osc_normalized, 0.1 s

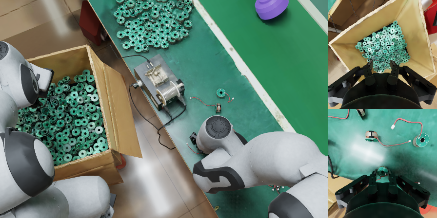R 291 -48 25, 0 0 -100, -43 -90 0, 33. L 322 557 147, 2 1 -100, -100 -5 -2, 55. Camera 31 42 1192, 31 8 -95, 24 -97 0

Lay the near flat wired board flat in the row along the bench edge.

[0.000, 0.000, 0.000, 0.000, 0.000, 0.000, 1.00, 0.002, 0.001, -0.002, 0.000, 0.000, 0.000, -0.30]
